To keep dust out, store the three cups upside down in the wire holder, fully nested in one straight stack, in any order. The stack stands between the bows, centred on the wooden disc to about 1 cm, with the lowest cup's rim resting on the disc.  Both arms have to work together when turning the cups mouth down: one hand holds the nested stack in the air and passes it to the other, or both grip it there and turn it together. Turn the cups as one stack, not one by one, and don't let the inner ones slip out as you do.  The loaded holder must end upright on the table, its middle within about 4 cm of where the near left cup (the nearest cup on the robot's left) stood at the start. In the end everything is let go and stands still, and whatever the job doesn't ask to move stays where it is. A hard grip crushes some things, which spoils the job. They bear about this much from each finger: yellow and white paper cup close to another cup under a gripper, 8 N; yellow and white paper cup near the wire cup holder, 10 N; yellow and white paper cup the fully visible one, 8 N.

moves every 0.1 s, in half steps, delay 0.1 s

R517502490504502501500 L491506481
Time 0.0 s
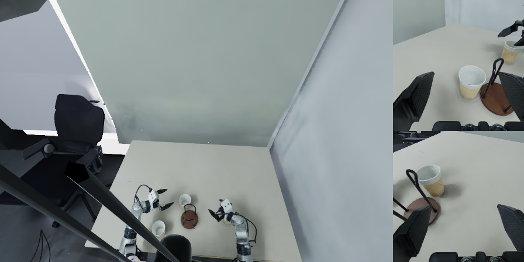C545 R525746345438541567576511564082e553736271 L465735354585522548550497414082e421738287

R533504482510504503500 L480514463500496500500
R553502472516506505500 L472514444504494498500
R563496472521506505500 L469508435507496498500
R568496468522506507500 L467504433508496496500
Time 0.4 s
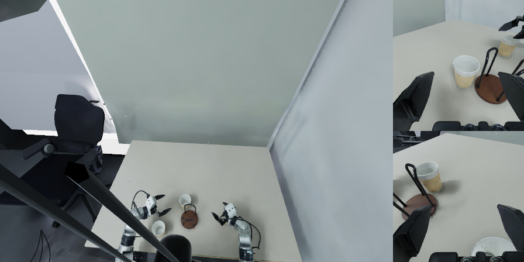C545 R533748340439535571578509562082e553737266 L460741344583523550552495415082e418741279

R547494480516504505500 L478494456508498499500
R548498478516504505500 L478496456507496498500
R553502472516506505500 L473506445507496498500
R567506463518508506500 L467514431505494496500
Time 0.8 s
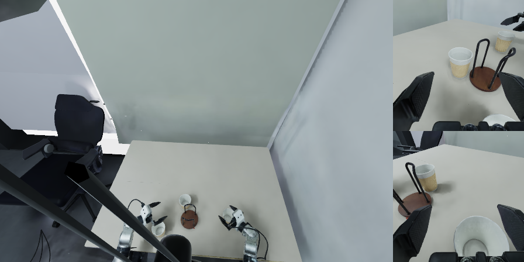C545 R542748336440525576579506561082e552738260 L455743335582522553555496417082e417742268

R548500476515506503500 L479502455507498498500
R535500483512504501500 L479500457507498498500
R525502486507502500500 L479506455506498499500
R523504485506502502500 L475512449
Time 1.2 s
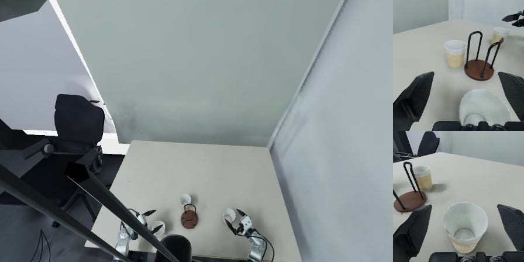C545 R549748333442518579581503559082e551739257 L451745326581520556557497418082e417743257

R521504485 L480506460506498499500
R517504487503502502500 L482506467
R512504491 L488504479
R506502495 L490504483502498501500
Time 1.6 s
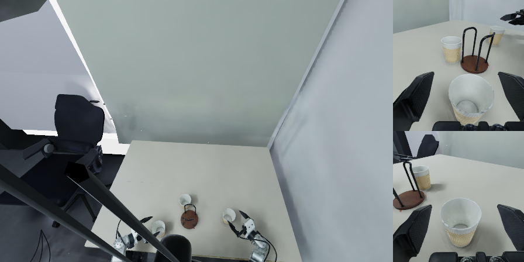C545 R552748331442516580581502558082e551739257 L448746320580518557558499419082e419742249

R502502497 L491508481
L490510480
R500502497 L490508480499498502500
L489508482
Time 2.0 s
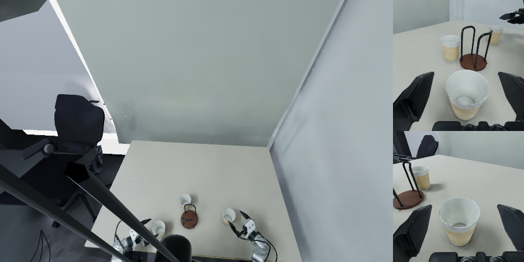C545 R552748331442516580581502558082e551739257 L447747318580518558559500419082e420742247

L489508482
L492506484
L494506488
L496506492
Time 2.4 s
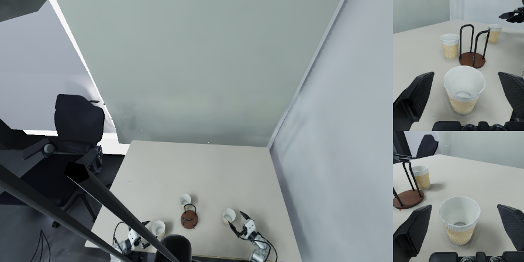C545 R552749331442516580581502558082e551739257 L446747316580518558559500419082e420742245

L496506495
L496506495
L496506495
L497504498
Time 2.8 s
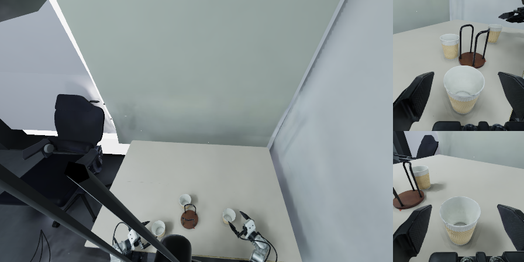C545 R552749331442516580581502558082e551739257 L445747316579518558559500419082e421742245

hold
hold
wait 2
R495506504 L505508504
R488512509 L510514507
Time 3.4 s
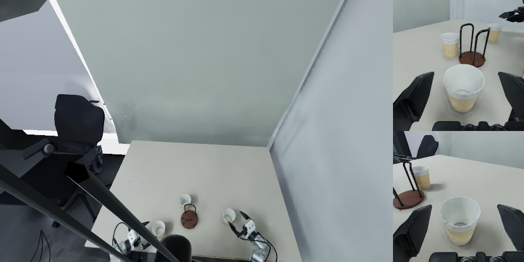C545 R552749331442515580581502558082e551740257 L445748316579518558559500420082e421742245

R477522518 L522528514
R471530526 L530534520
R472536531 L533536522
R475538531 L533534522
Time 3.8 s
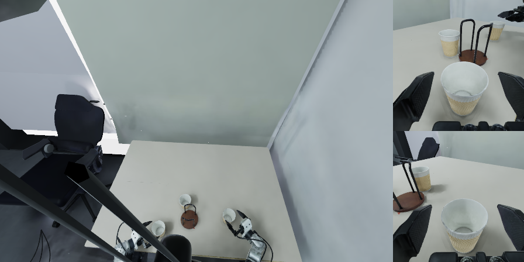C545 R547752334442514580581503559082e549742259 L449753318579518558559499420082e423744247

R482532524498500496495 L528528516500500500495
R485524517498500496495 L523520512500500500495
R492514511498500496495 L515510506500502500495
R494508505497498498495 L510504503500502500495
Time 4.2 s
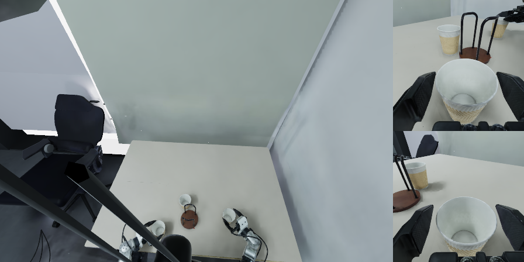C545 R545756337442514580581502558077e547743262 L452757321579518559560499420077e425746248

R495506504497498498495 L507500500500502500495
R496504502498498499495 L506500502500502500495
R498504503498498499495 L507500500500502500495
R498504503498498499495 L507500500500502500495
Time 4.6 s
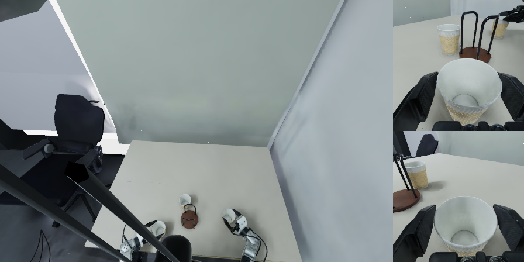C545 R545756338442515580581503558071e547743262 L452757321579519559560499420071e425746249

R498504503 L504500501500502500495
hold
R500502500498500499508 L503500500500502500508
hold
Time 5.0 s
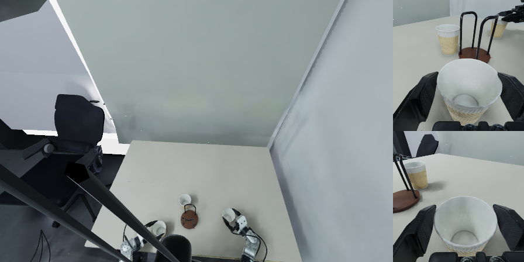C545 R545756338442515580581502558071e547743263 L453757321579518558559499420071e425747249

hold
hold
R491486498500498500500 L502478501
R483470500500494500500 L506458502500502500500
R464462501500486500500 L514430505501510498500
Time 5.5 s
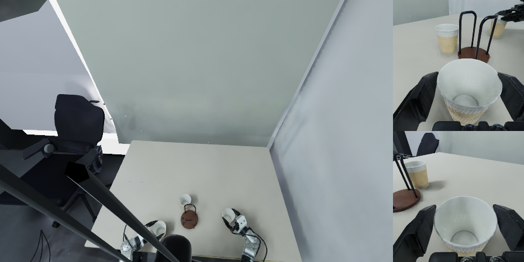C545 R543755338441517579580502560071e548743263 L454755321580520557558499419071e423746250

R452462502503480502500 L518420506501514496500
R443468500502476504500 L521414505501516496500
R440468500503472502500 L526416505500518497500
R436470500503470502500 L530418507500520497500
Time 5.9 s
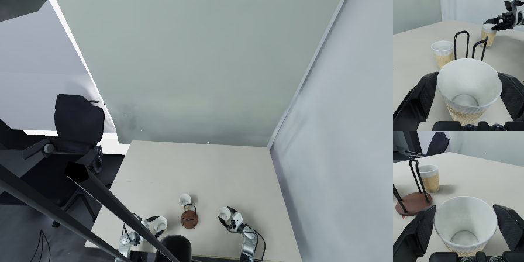C545 R535750338431518570572502570071e549742264 L458741322585519549549500413070e418743257

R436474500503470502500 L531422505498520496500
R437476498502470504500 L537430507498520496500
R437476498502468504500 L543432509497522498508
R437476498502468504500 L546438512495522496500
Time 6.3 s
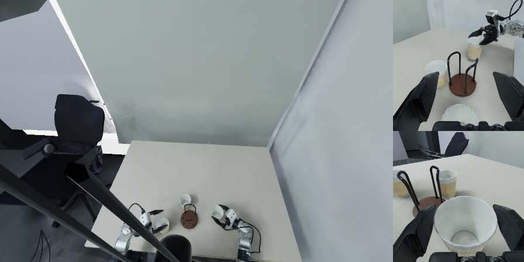C545 R524747338419517557558502582071e549741267 L465727324591518537537502407068e414740267

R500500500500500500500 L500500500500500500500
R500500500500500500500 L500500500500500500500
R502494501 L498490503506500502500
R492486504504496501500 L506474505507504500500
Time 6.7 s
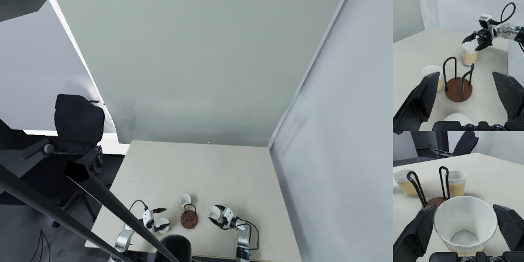C545 R521747338417518553554502584071e549741268 L467724325592519533533503406068e413738272

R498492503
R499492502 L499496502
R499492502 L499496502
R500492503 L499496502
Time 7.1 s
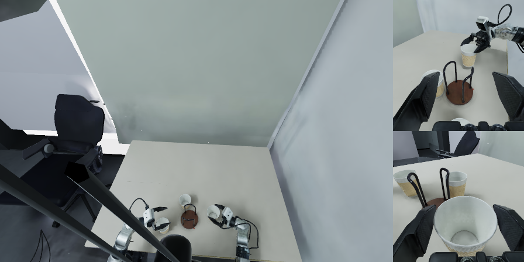C545 R521747338417518552554503584071e549741269 L467724325592520533533501406068e413737274

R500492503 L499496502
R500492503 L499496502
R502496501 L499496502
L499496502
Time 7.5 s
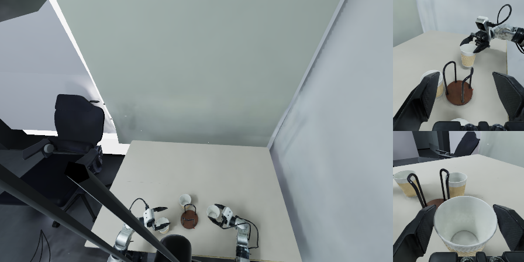C545 R521746338417518552554502584071e549741269 L467724324593519533533501406068e413737274

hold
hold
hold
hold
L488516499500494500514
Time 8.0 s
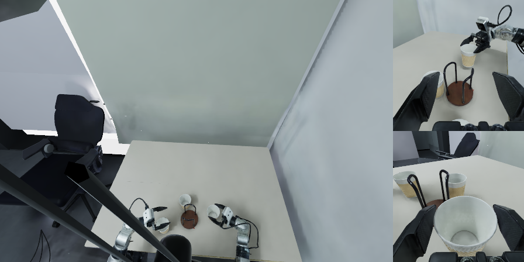C545 R521746338417517553554502584071e549741269 L467724325593519533533502406068e413738272

L478532493498490499514
L463550490500482500508
L458556486503480500500
L456554485504480501500
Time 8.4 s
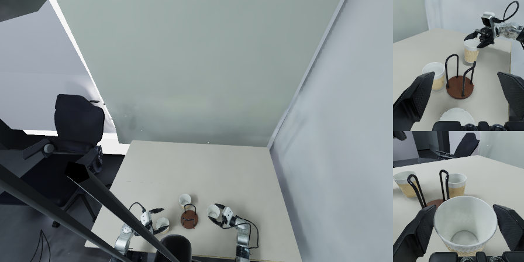C545 R521746338417517553554502584071e549741269 L461732323589517541543497410081e414740264

L460550487505482504500
L463548490502484504500
L468542489502486504500
L474536491500488503500
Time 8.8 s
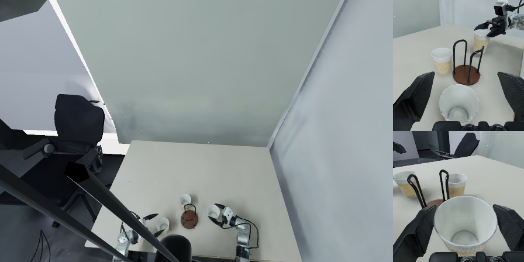C545 R521746338417517553554502584071e549741269 L454740321584517552553497415081e418743254

L480530490500492503500
L488520493
L490518493500496503500
L493516492
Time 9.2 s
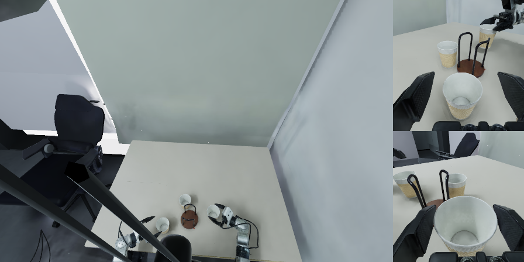C545 R521746338417517553554502584071e549741269 L451744321581517556557498418081e420744250

L492518491499496502500
L492518491
L492518491499496502500
L492518491
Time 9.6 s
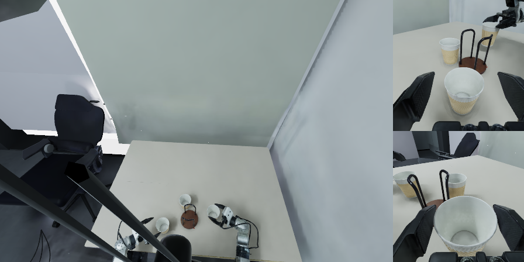C545 R521746338417517553554502584071e549741269 L449746320580516558559497419081e421744249

L495512494
L499508494
L502506494
L502504494
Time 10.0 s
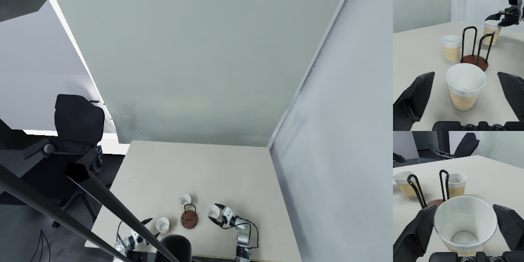C545 R521746338417517553554502584071e549741269 L449747320579517559560498420081e422744248

L502504494
L502504494
L504502495
L502500497
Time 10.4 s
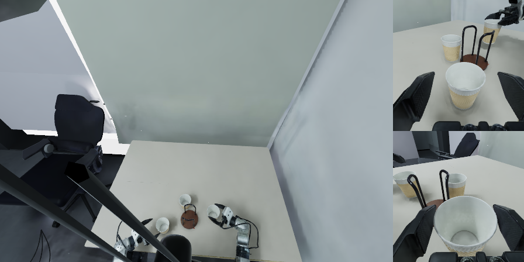C545 R521746338417517553554502584071e549741269 L448748319579517559560497420081e422744248

hold
hold
hold
L509506504
L516512509502498501500
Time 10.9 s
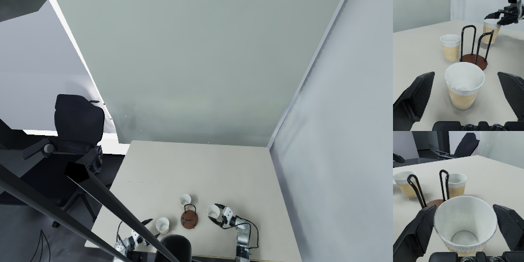C545 R521746338417517553554502584071e549741269 L449748319580518558559498419081e422744248

L527520517
L530524520
L527522517499500502500
L522522514
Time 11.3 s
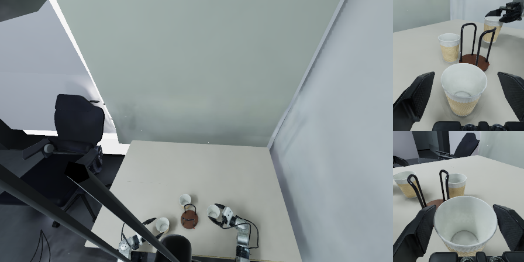C545 R521746338417517553554502584071e549741269 L454752322579518559560499420081e424746250

L519518514
L518518513
L514514511
L513512510
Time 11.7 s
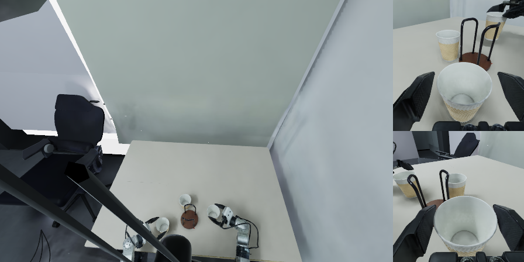C545 R521746338417517553554502584071e549741269 L456754324579519558560499420081e425748251

L511510508500500500495
L513512510500500500495
L511510508501500498495
L508506506501500498495
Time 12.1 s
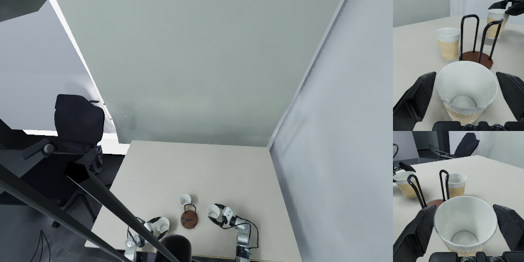C545 R521746338417517553554502584071e549741269 L458756325579519559560499420076e426748252

L505502504501500498495
L503500502500500500495
L503500502500500500495
L503498502500502500495
